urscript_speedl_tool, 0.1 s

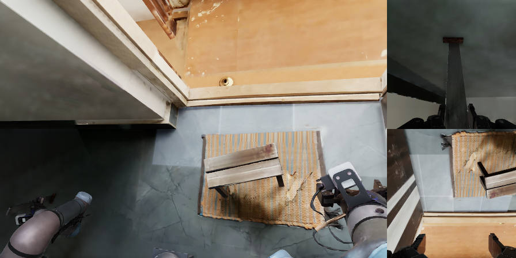R 134 693 65, 5 87 49, -99 -1 11, 88. L -1301 1084 36, -85 40 33, -36 0 -93, 34. Camera 1380, -32 90 30, 94 34 0

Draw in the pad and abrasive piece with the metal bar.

speedl(in_tool([0.000, 0.000, 0.000, 0.00, 0.00, 0.00]), a=5) # right
rq_move(0) # right
speedl(in_tool([0.044, -0.001, -0.101, 0.00, 0.00, 0.00]), a=5) # left
rq_move(254) # left
